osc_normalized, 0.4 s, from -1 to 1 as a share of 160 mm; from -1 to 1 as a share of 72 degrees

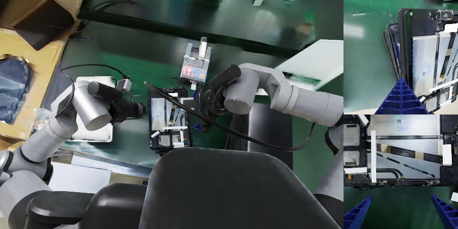R 326 -44 159, -5 41 -91, 99 13 0, 103. L 306 151 156, 20 -35 -92, 6 -93 37, 0. Camera 134 27 895, 24 2 -97, 7 -100 0

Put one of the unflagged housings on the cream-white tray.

[-0.003, 0.020, -0.113, 0.000, 0.000, 0.000, -1.00, 0.008, -0.019, -0.104, 0.000, 0.000, 0.000, 1.00]
